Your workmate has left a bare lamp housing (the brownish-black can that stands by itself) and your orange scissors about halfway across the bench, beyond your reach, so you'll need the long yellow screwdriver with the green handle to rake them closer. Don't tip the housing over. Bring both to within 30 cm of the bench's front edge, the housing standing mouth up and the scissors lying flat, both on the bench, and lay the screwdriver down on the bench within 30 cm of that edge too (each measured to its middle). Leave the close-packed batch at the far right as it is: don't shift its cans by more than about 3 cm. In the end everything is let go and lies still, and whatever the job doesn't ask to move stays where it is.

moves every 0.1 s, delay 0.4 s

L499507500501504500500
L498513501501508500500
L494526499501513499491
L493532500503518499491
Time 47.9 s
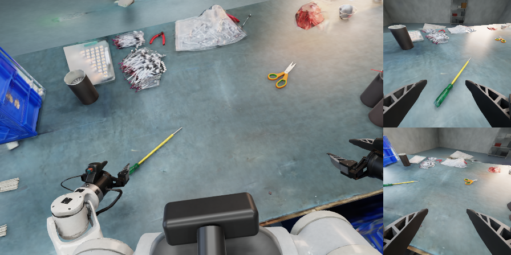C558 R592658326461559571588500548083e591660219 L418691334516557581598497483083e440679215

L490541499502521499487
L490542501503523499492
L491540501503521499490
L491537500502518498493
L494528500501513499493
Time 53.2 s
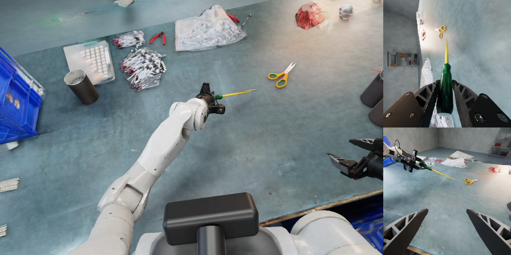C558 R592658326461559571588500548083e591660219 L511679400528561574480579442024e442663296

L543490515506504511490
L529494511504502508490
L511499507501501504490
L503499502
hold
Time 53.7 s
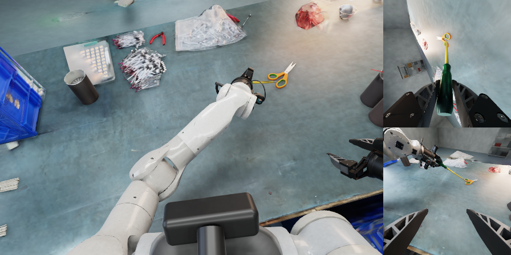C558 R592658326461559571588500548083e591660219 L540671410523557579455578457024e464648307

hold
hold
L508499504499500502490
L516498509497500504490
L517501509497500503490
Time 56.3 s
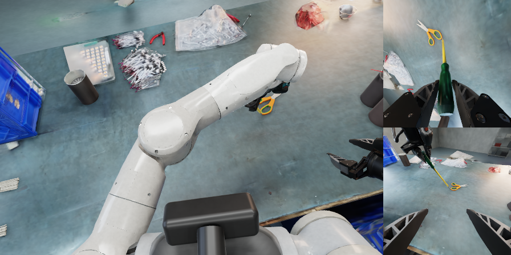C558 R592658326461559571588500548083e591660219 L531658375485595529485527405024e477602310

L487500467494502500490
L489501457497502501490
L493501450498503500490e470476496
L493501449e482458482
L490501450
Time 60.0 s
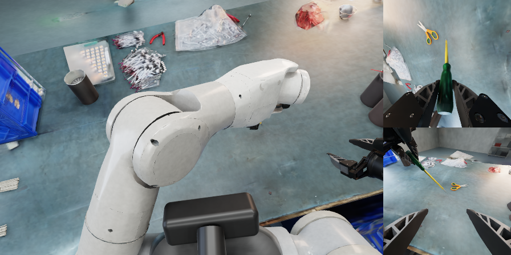C558 R592658326461559571588500548083e591660219 L530656364488591540488539409024e481569291

Re500500500 L509504518503499499490e506515508
Re500500500 L503501508e498509508
L504500511502500499490
Re500500500 L504502510e500509506
L505503513503500500490
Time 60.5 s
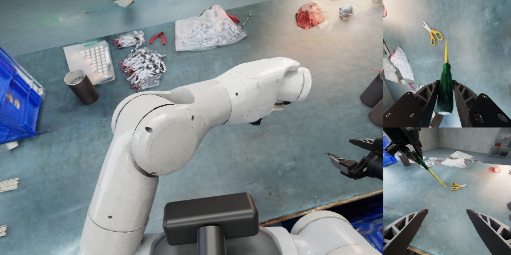C558 R592658326461559571588500548083e591660219 L533657369488589543489542410024e480574296

L503501510
L501500505
L499499502
L499499502
L499499502
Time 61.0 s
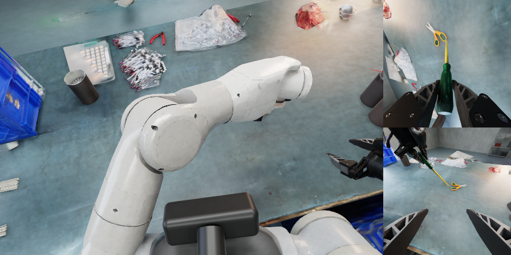C558 R592658326461559571588500548083e591660219 L534658373489588546490545411024e481578299

L499499502
hold
hold
hold
hold
Re500500500 Le498502503
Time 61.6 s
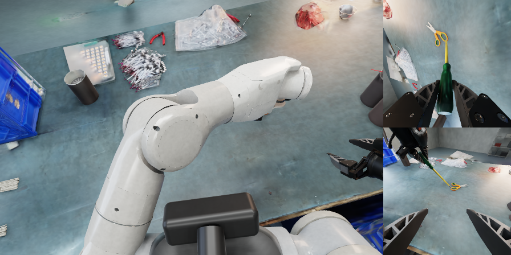C558 R592658326461559571588500548083e591660219 L534658374489588546490545411024e481579299

Re500500500 Le496504505
L505504507
L510507515
L509510517
L508512513
L505515506
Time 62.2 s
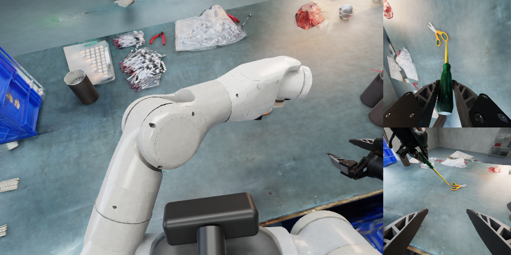C558 R592658326461559571588500548083e591660219 L535658375489588546490545411024e481582301

L503517501
L498505496497500501490
L495497490494502501490
L493492484491503501490
L491491483490503502490
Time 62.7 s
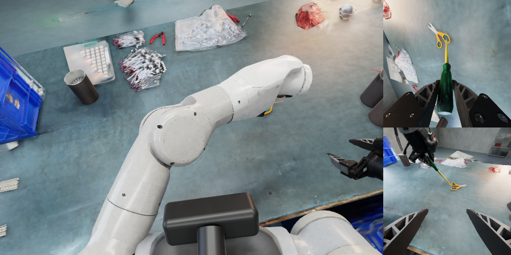C558 R592658326461559571588500548083e591660219 L538664381489588547490546412024e482592305

L491492483490503503490
L490492484490503503490
L491493483490502502490
L491494483490502502490
L491496483491503502490
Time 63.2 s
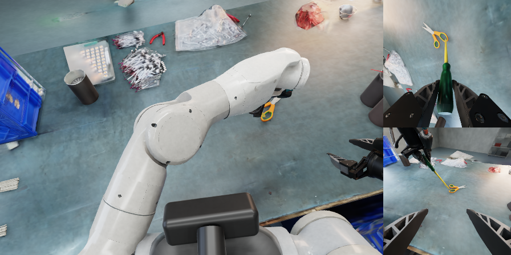C558 R592658326461559571588500548083e591660219 L534660374488593534484532407024e481589305

L491496483491503502490
L491498478492502502490
L490499474493502502490
L489500467495502501490
L489501462497501501490
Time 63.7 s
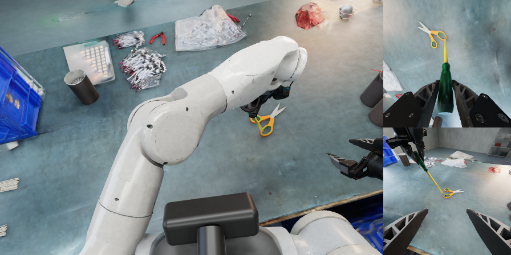C558 R592658326461559571588500548083e591660219 L530657367486597520479517404025e479585303

L488502459
L489503458498502500490e479477490
L488503458e481477489
L486502459
L487502459
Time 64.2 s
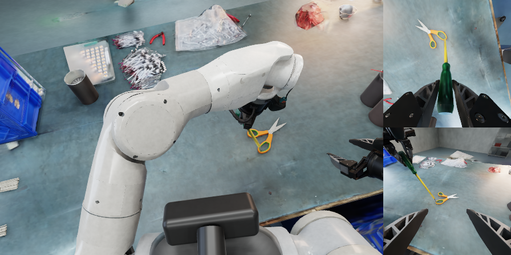C558 R592658326461559571588500548083e591660219 L525656353485598513478509403025e471577302

L489502458
L488502458e489479482
L488501459e492476477
L489492481
L492484499500501500490
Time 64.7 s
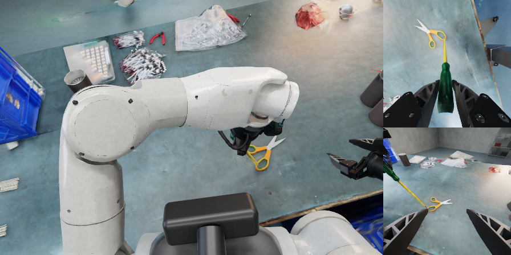C558 R592658326461559571588500548083e591660219 L519657333486598512478508403025e460567298

L493477506e500481475
L491474504501500500478e502478468
L493483503502500501478
L497495501501500500478
L499499500
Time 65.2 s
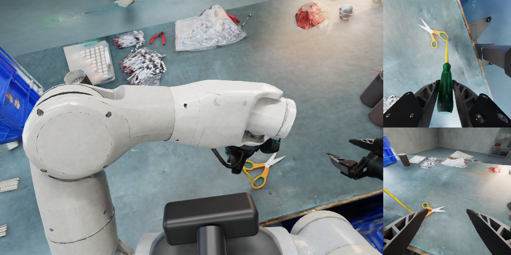C558 R592658326461559571588500548083e591660219 L515653322487599509477506403024e457559289

hold
hold
hold
hold
hold
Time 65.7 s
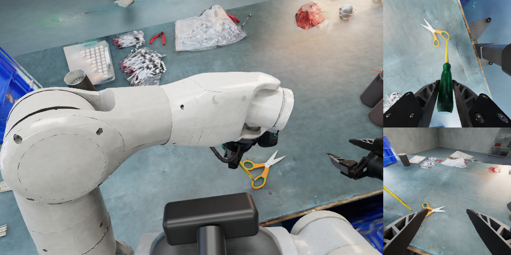C558 R592658326461559571588500548083e591660219 L513648323487599511477507403024e457554282

hold
hold
L487500503502499500490
L473500507504497499490
L453500512507493498490
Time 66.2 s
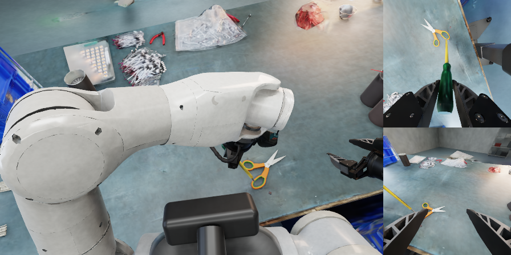C558 R592658326461559571588500548083e591660219 L513648323487599511477508403024e454554282

L440501514508491498490e456491478
L433503515509491498490e455493474
L433503515510491498490
L434505515509490497490
L436507515509490497490
L436508515509490497490e462508474
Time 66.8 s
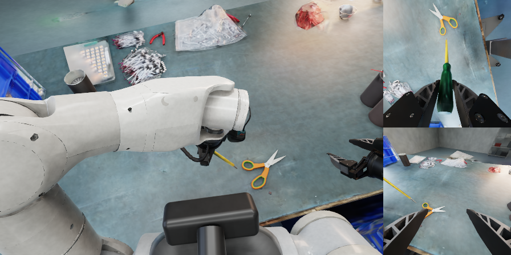C558 R592658326461559571588500548083e591660219 L489648329489597522489521403024e438553276

L437510514509491497490e465509472
L435511512510490496490
L434514509509489495490
L434516507509489495490
L433517506509489495490
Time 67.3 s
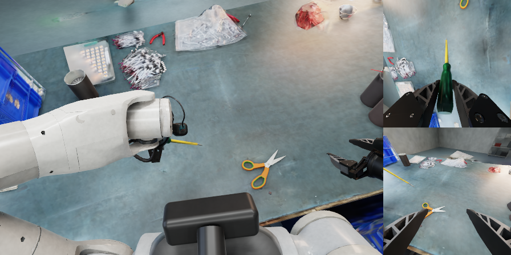C558 R592658326461559571588500548083e591660219 L459651337489593535506536407024e416556265

L433520503509489494490
L432521501509489493490
L432522499509489493490
L430522499509488493490
L430523497508488493490
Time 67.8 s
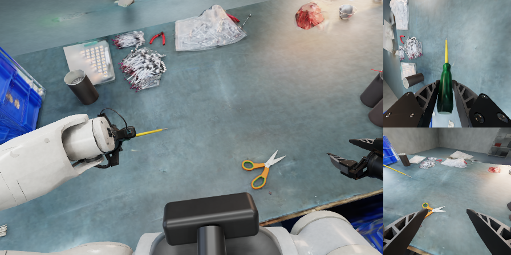C558 R592658326461559571588500548083e591660219 L420661341489586549528550418024e397569248

L429524496508488493490
L429525495509488493490
L428527495509487493490
L429527496508487493490e490516510
L430527496508488493490e489519513
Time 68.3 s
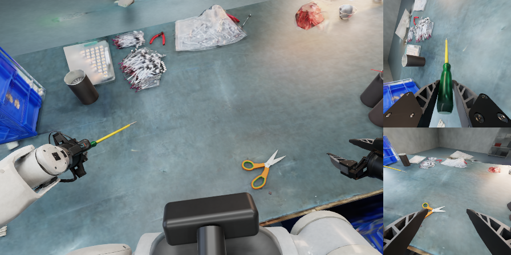C558 R592658326461559571588500548083e591660219 L390672340490580559548555432024e390578236

L430528496508488493490
L432529497508487493490
L436526500508488493490
L439525501507489494490
L451517501506491496490e494537508
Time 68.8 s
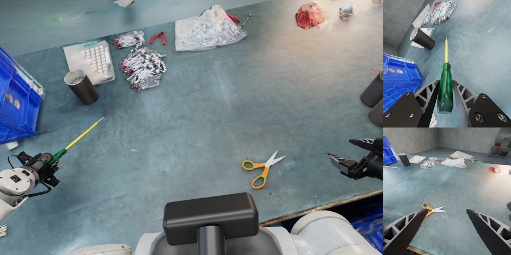C558 R592658326461559571588500548083e591660219 L353689338489571569570555454024e384591239

L463509502505493497490e497528506
L480503502503496499490
L492499500
L497496501
L498496501
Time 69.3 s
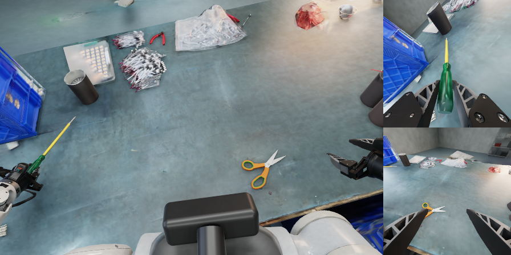C558 R592658326461559571588500548083e591660219 L329701338485565574582550473024e380609241

L498497501
L498497501
L498497501
L498498501
hold
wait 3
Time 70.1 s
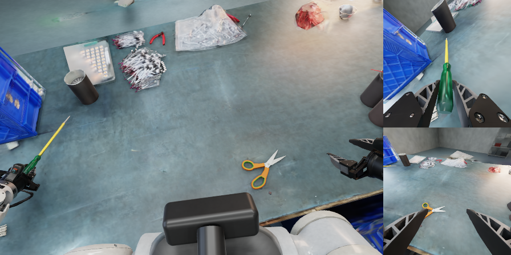C558 R592658326461559571588500548083e591660219 L327701338483565575582551475024e379614242

L497502513
L494504526
L490505540
L486503547
L492502551502498499490
L496500550e519536552
L502501548e521523555
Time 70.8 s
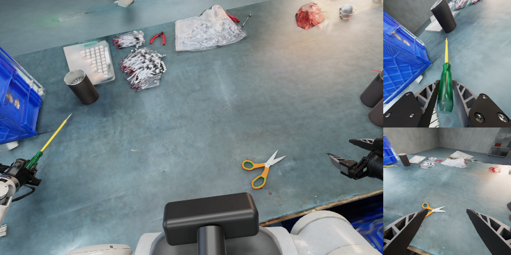C558 R592658326461559571588500548083e591660219 L325703345484565574582551473024e380622244

L505503545
L509502534
L513505522
L515506512500503500490
L521503511500507500490
